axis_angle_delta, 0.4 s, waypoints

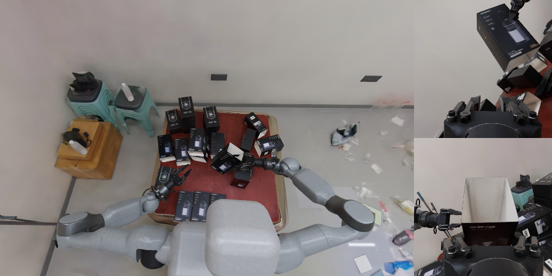R 455 -102 300, 17 95 -28, 91 -26 -33, 74. L 414 149 240, 75 -66 -4, -47 -49 -73, 37. Camera 10 46 1368, 48 0 -88, 5 -100 2

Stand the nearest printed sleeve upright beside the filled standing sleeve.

right position: -1.3 -11.2 2.4; rotation: -0.87 -0.46 0.20 17.5; gripper: 3.4
left position: -2.7 8.0 -1.5; rotation: 0.84 -0.37 -0.41 29.7; gripper: 6.6
